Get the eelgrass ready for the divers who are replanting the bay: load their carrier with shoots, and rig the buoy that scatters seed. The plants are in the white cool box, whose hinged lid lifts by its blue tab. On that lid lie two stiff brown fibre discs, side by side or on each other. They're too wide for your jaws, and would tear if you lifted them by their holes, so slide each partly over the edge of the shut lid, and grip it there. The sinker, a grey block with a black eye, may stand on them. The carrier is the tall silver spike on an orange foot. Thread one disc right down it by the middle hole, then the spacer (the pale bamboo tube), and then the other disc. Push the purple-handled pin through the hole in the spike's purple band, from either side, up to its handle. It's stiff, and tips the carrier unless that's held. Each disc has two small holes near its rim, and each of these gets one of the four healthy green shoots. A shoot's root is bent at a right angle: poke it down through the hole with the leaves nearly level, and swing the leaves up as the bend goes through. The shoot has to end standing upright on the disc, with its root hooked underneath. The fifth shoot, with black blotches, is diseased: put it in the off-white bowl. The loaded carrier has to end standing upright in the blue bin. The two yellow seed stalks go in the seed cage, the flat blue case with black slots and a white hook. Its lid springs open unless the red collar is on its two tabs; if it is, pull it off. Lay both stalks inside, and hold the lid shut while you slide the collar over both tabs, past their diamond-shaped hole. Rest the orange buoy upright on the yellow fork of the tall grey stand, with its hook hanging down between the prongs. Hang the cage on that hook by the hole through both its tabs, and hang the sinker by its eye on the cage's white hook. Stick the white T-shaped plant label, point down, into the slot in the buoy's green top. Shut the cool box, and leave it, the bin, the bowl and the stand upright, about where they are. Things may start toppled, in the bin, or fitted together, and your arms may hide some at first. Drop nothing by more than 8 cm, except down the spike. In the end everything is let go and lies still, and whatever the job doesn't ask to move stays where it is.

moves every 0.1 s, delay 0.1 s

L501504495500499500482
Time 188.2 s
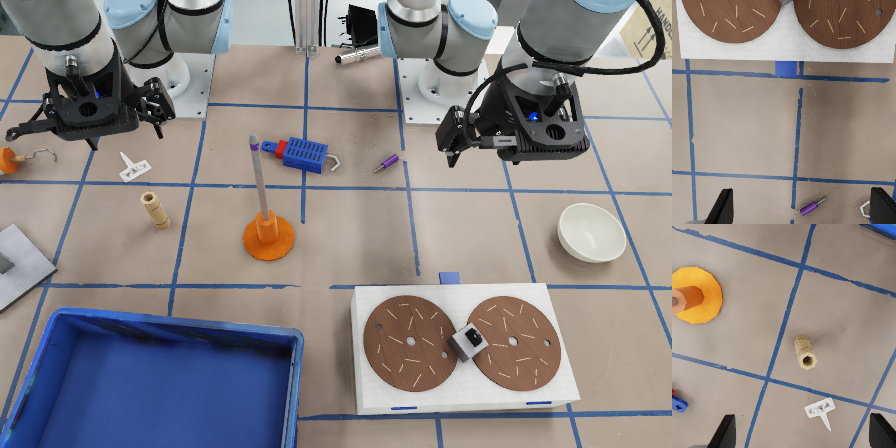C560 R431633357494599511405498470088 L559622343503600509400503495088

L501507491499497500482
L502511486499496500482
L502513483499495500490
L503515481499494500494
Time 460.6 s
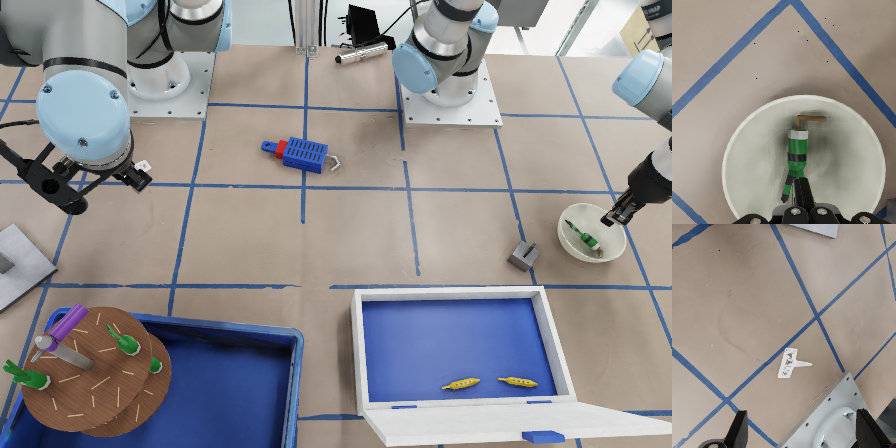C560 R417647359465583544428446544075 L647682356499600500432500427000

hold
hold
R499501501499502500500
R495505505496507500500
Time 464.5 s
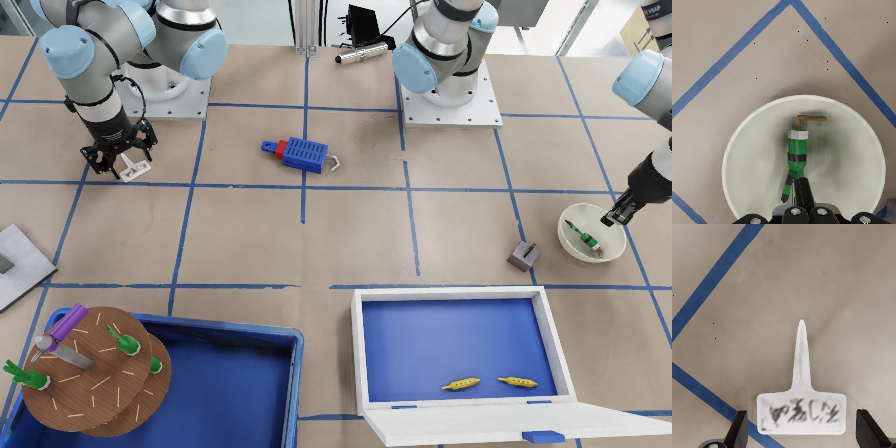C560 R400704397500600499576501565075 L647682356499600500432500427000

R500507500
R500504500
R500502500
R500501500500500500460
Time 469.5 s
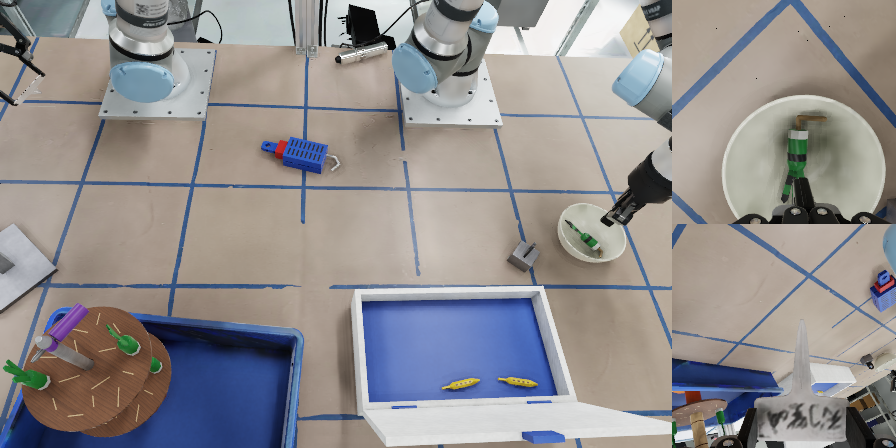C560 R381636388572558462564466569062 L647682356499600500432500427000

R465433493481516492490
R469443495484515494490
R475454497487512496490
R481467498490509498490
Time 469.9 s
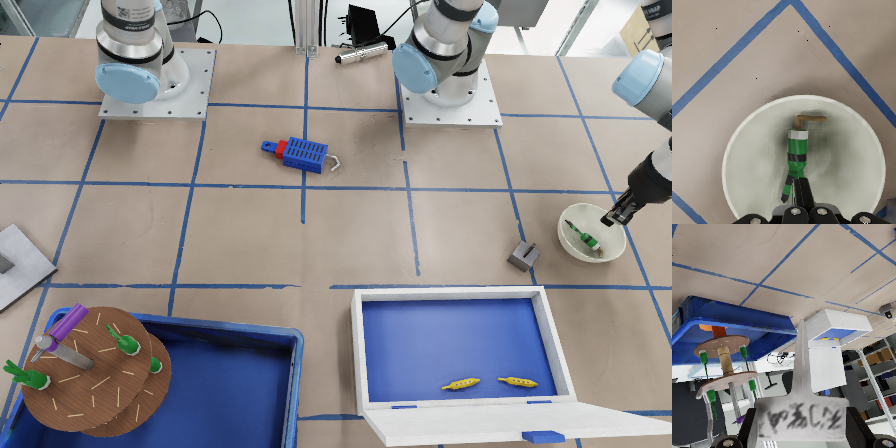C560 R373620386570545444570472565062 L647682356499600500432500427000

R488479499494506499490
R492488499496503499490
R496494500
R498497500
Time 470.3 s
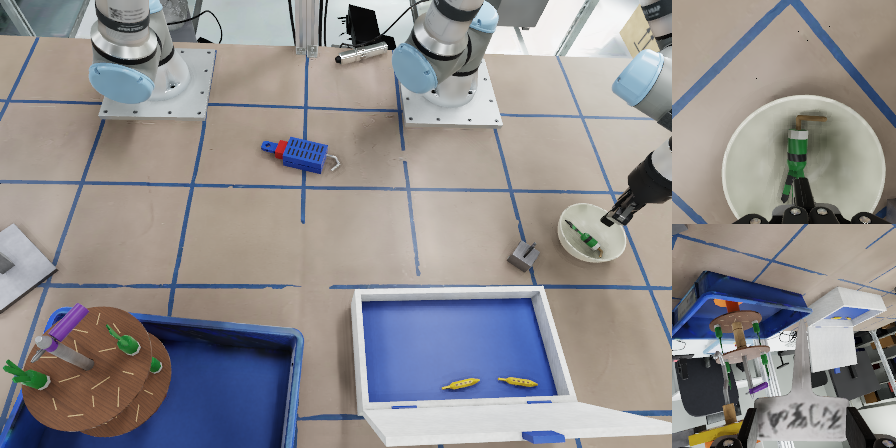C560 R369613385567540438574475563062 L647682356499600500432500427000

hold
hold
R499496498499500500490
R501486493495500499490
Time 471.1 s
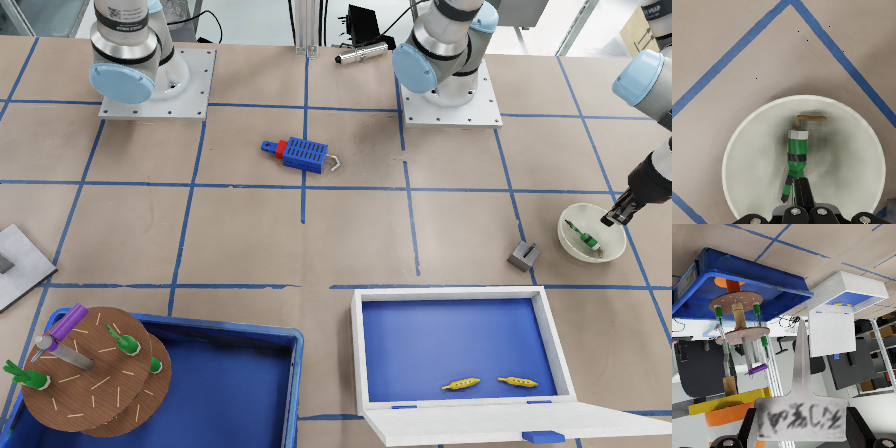C560 R369606382568533434573479565062 L647682356499600500432500427000

R498413459472506495490
R494411458473508496490
R491415459475510497490
R489423463479510498490
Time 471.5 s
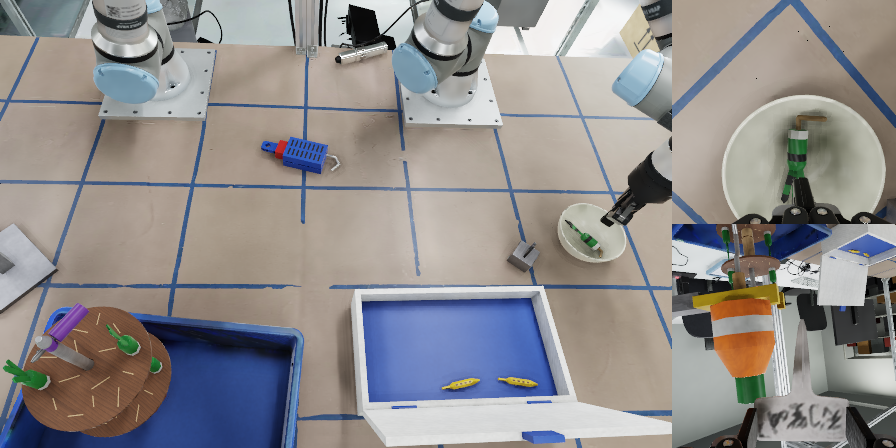C560 R369586373566515426575491565062 L647682356499600500432500427000

R489436469483510498490
R491453476488508499490
R494470485492505499490
R496483491496503500490
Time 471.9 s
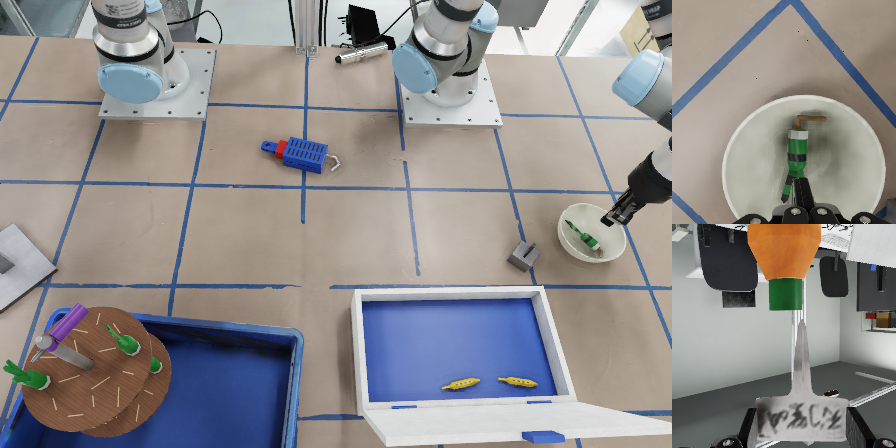C560 R366570365560502420580499560062 L647682356499600500432500427000

R498492495
R499497498
hold
hold
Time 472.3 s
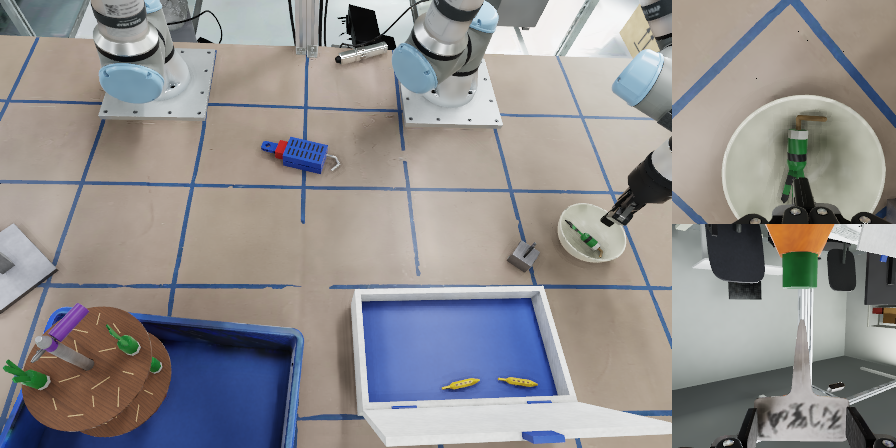C560 R366567364558500419581501558062 L647682356499600500432500427000

hold
R504501495
R507501491
R510502486500499500490
R512503484
R513504483
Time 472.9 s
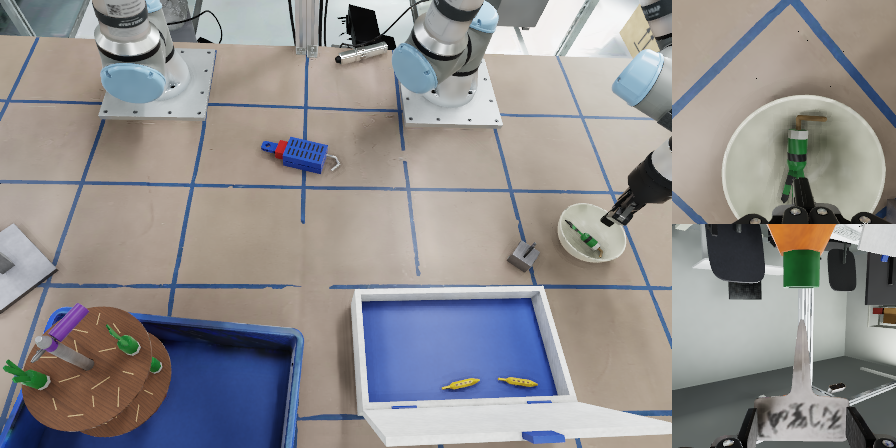C560 R367567362558500419581501558062 L647682356499600500432500427000

R514505482
R511507485499499500490
R509510488
R506512493
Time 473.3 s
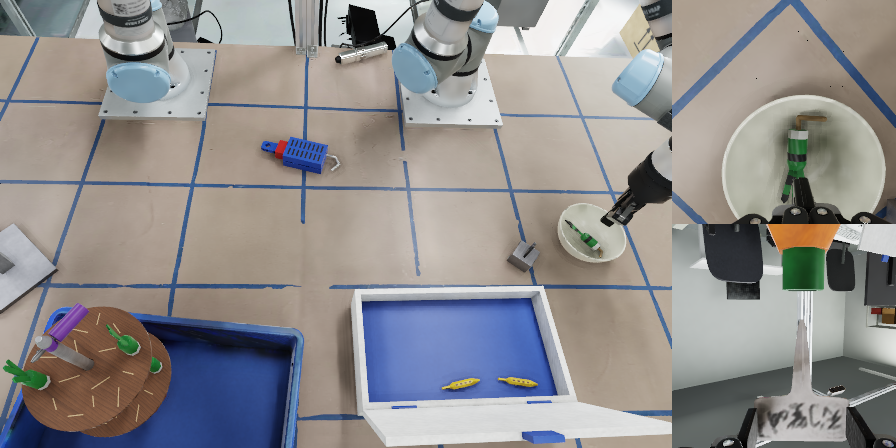C560 R370568358559500419581501559062 L647682356499600500432500427000

R503513496
R502513498
R501513499
R500513499
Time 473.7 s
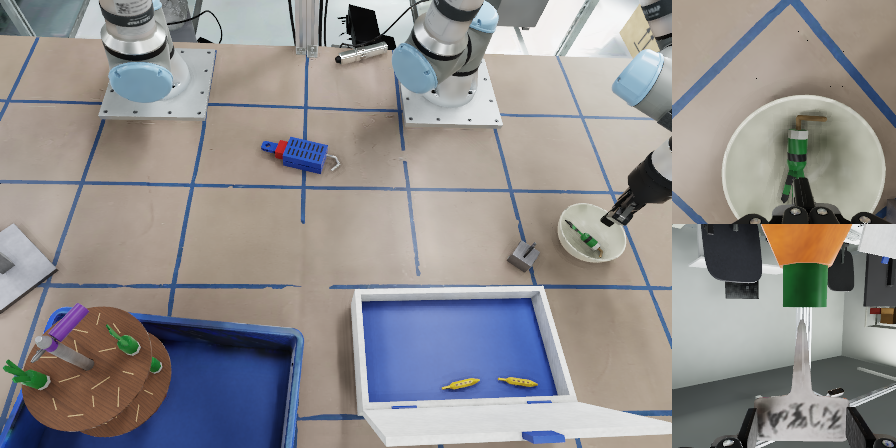C560 R371571356559499420580502559062 L647682356499600500432500427000

R500513499
R500512500
R500512500
R500512500
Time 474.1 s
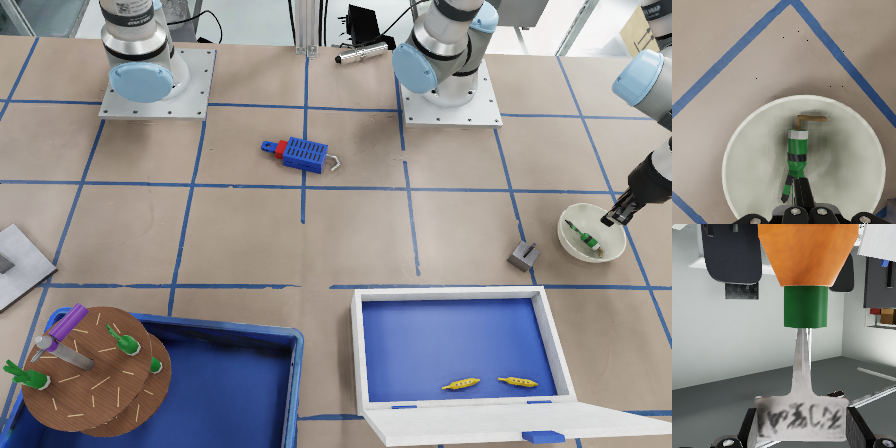C560 R371574356559499420580502559062 L647682356499600500432500427000

R501512500
R501512500
R501512500
R501512500
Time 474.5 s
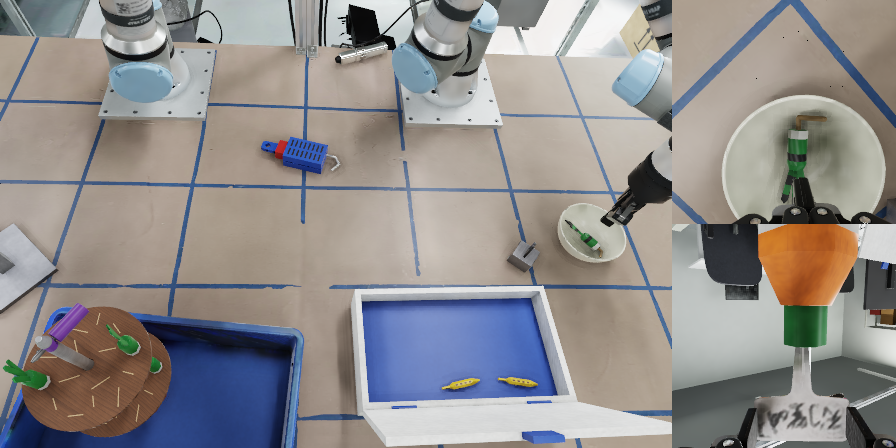C560 R371576356559499420580502559062 L647682356499600500432500427000

R501512500
R501509500
R501506500
R501504500500500500514
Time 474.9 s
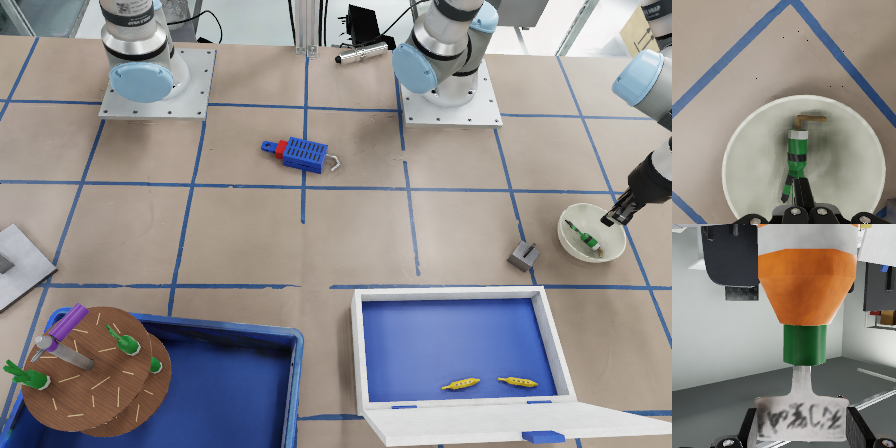C560 R371579356559499420580502559062 L647682356499600500432500427000

R501502500500500500513
R500501500500500500513
R500500500500500500513
R500500500500500500513
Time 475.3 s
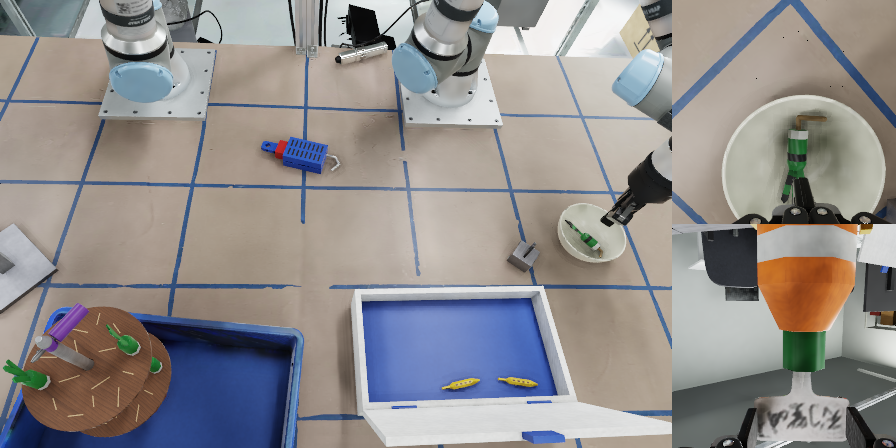C560 R371580356559499420580502559068 L647682356499600500432500427000

hold
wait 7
R497500504
R493500509
R491496512
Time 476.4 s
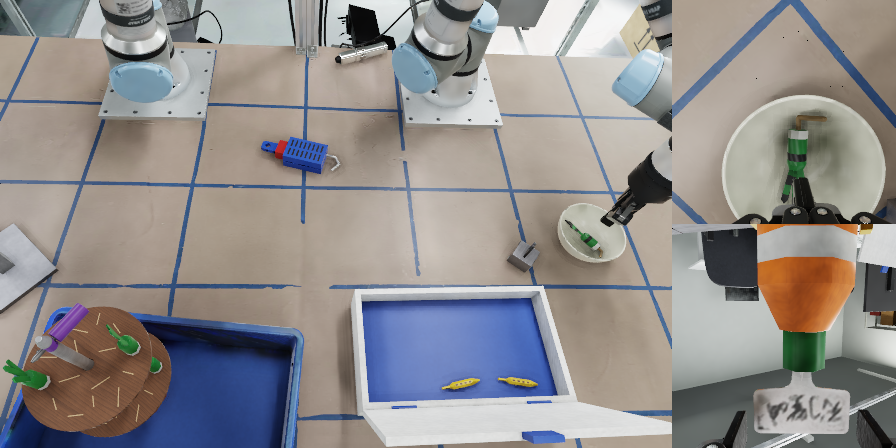C560 R371580356559499420580502559076 L647682356499600500432500427000

R489493515
R490488514501499500480
R491484512501499500480
R492481510501500500480
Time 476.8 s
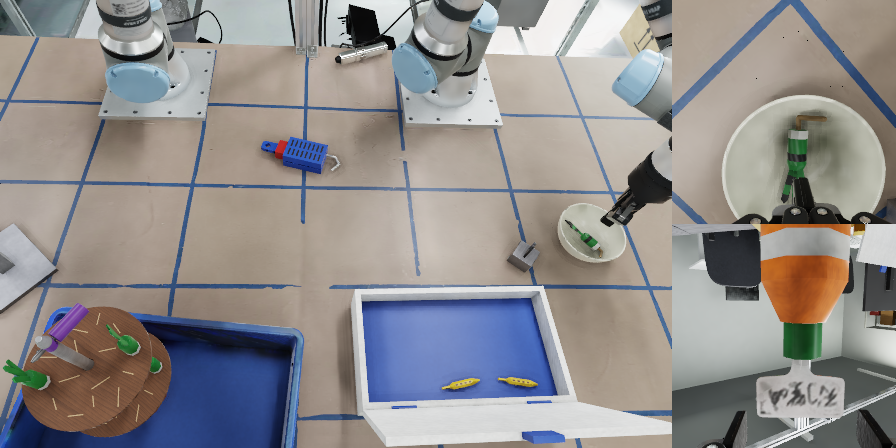C560 R368578360560499420580502559076 L647682356499600500432500427000

R493479509
R493478508500500500487
R494477508
R494477508
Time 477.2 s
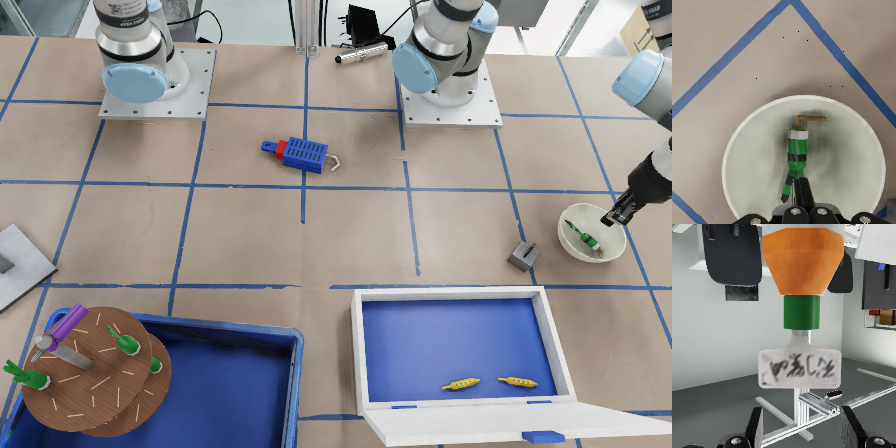C560 R367574362560500420580502560056 L647682356499600500432500427000

R494477507
R495483506
R497488504
R498493502
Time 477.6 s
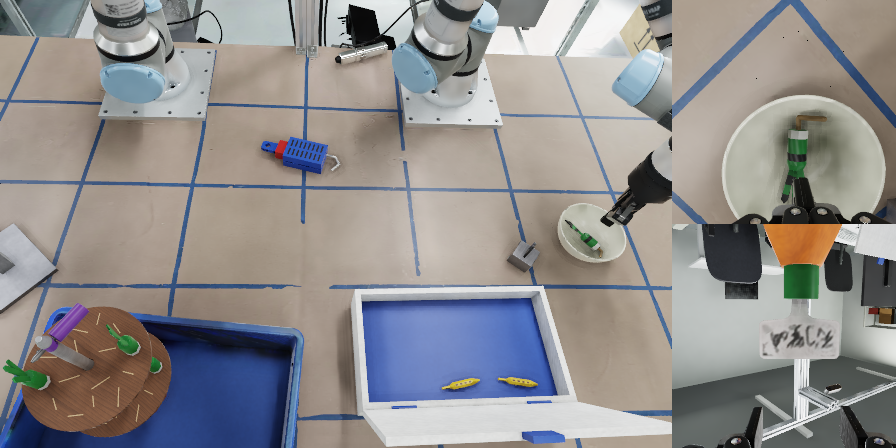C560 R366569363560500420580502560056 L647682356499600500432500427000

R499496501
R499498501
hold
hold
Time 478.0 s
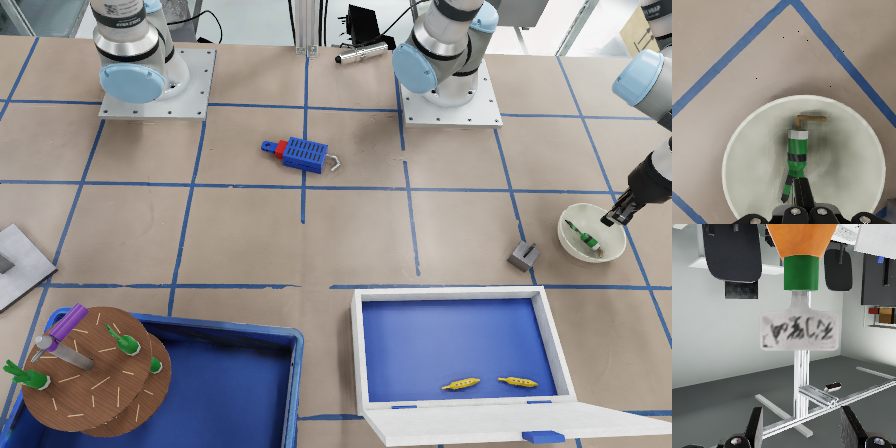C560 R365567364560500420580502560056 L647682356499600500432500427000

hold
R505500500501498501500
R520502499503493504500
R542505499506485509500
R567509500509476515500
R586514503513468522500
R597518508516464528500
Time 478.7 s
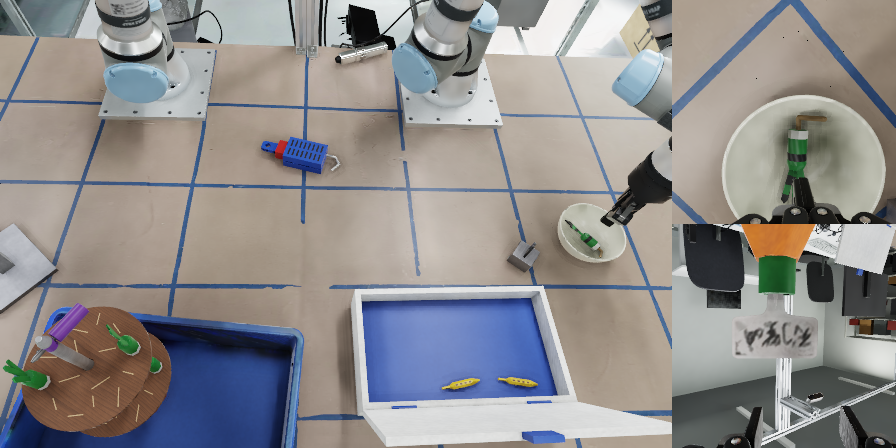C560 R374568363568507427573504568056 L647682356499600500432500427000

R600519513519463535500
R594518516519466540500
R584513517517470544500
R570506515513476544500
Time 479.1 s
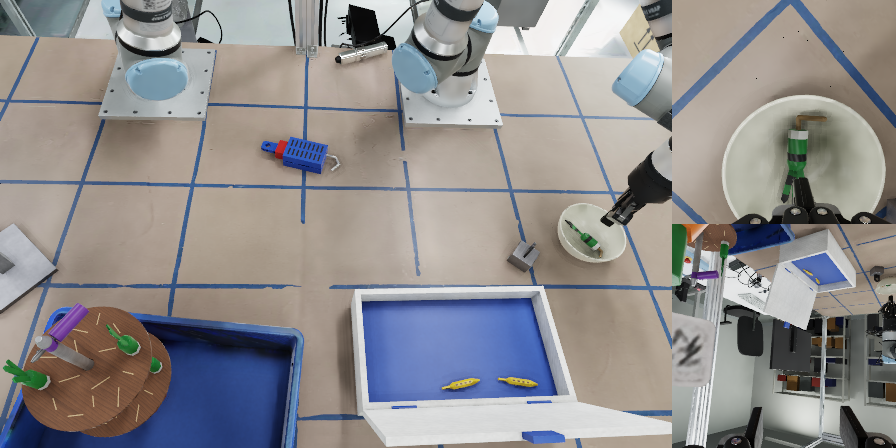C560 R397573366581535453547508588056 L647682356499600500432500427000

R556499512508483542500
R543493508504488536500
R530491505501493527500
R519492503500496518500
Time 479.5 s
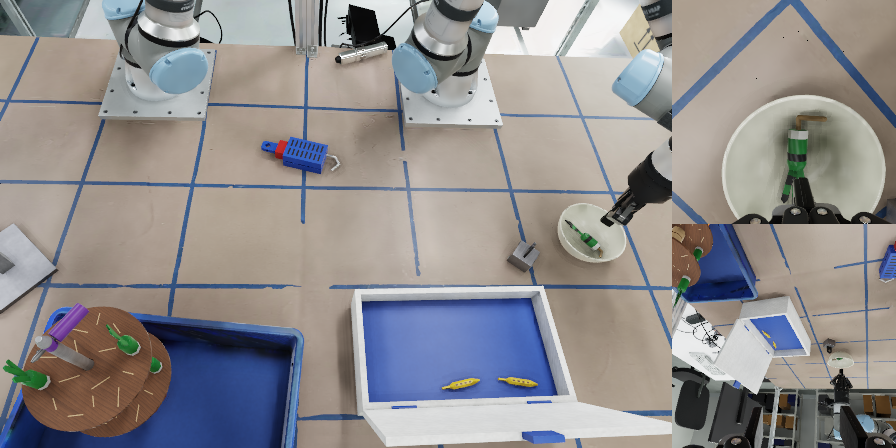C560 R412574369570565471528512595056 L647682356499600500432500427000

R511494501499498510500
R506497501499499505500
R503498500
hold
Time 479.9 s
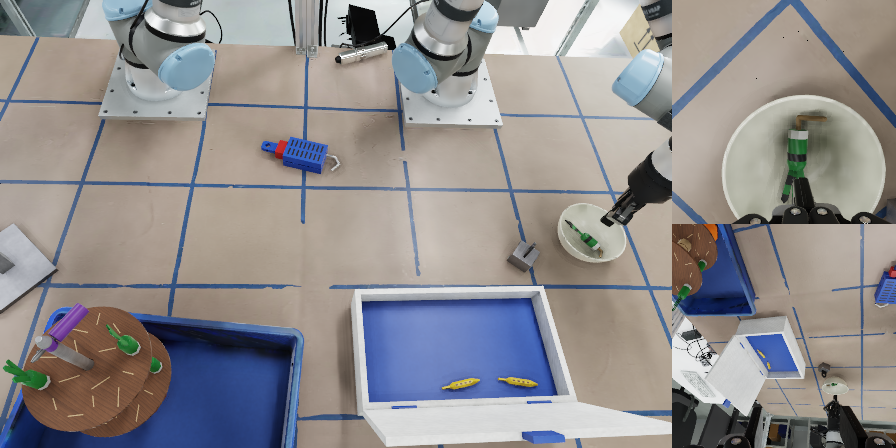C560 R416573369563573473524515596056 L647682356499600500432500427000

hold
R501502500501500501500
R504509499503499501500
R508521497506498502500
R514537495510497503500
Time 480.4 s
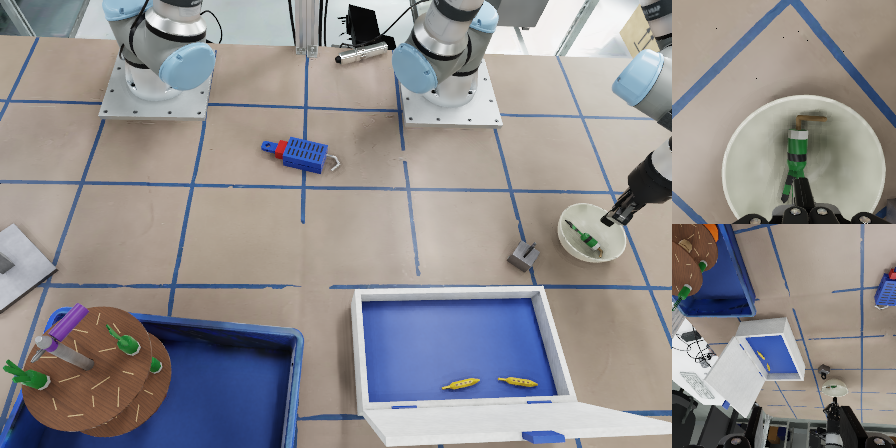C560 R416573369562574474523515596056 L647682356499600500432500427000

R520554493514496505500
R528570492517495507500
R537585493519494510500
R546598494521494513500
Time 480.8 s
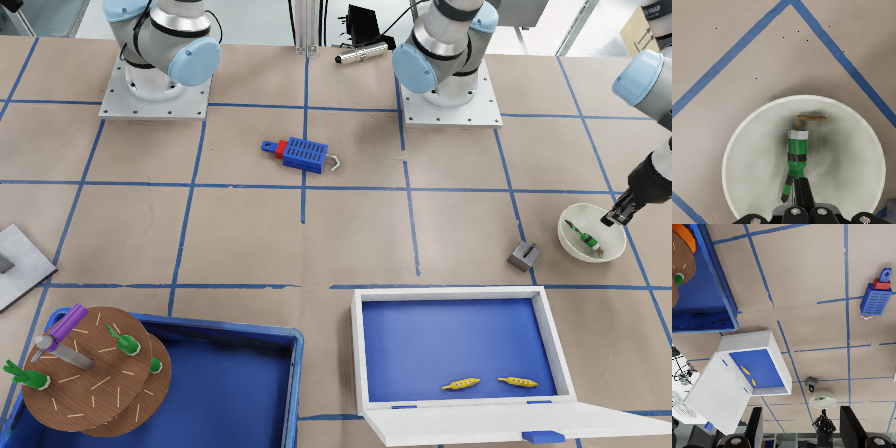C560 R420584367560578483520506598056 L647682356499600500432500427000

R556610498521494516500
R565619503520494519500
R553594505515496515500
R559598512513497517500
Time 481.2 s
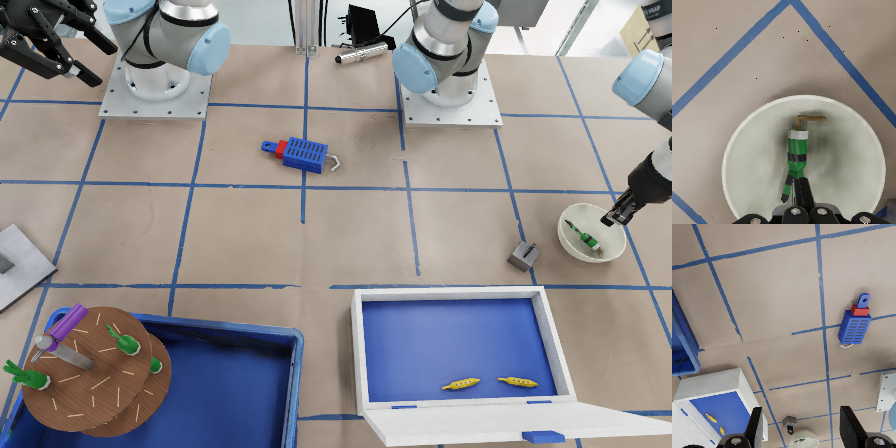C560 R432609366551586501515490598056 L647682356499600500432500427000

R564603520511498519500
R572614530509498522500
R559591527507499518500
R561595536504500519500
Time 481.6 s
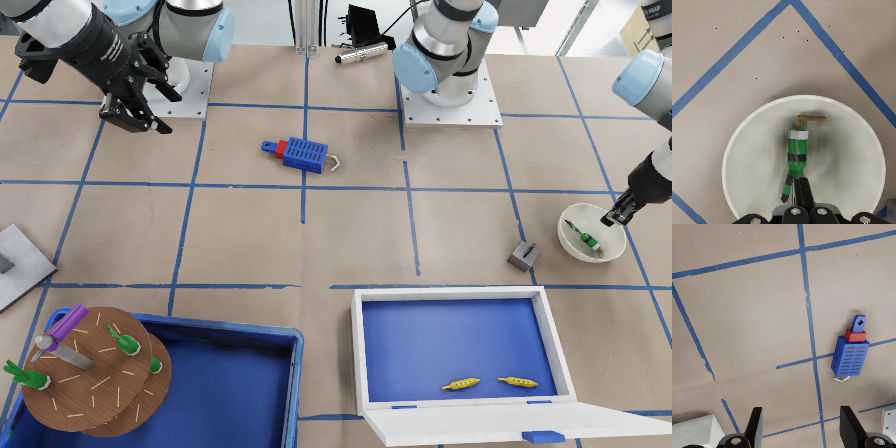C560 R447633370537592511514483597056 L647682356499600500432500427000

R562595546502500519500
R564601557499501520500
R550580548498501516500
R547578555496502516500
